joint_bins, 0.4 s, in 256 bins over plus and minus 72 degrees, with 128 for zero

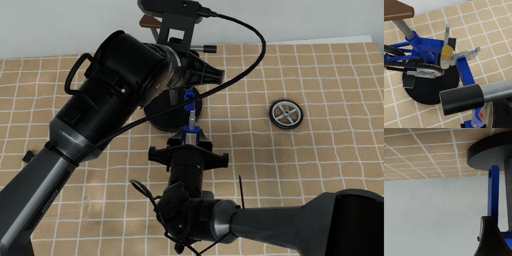R joints 62 117 -71 -77 61 -55, 358 -16 111, 86 -18 -47, 21 98 2, 30. L joints -41 105 -112 11 61 -22, 389 -12 296, 58 -31 -75, -42 -91 5, 11. Camera 12 26 776, 48 -6 -88, -13 -99 0

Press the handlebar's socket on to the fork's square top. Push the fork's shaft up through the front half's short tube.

128 128 126 130 128 126 0 128 128 128 128 128 128 0
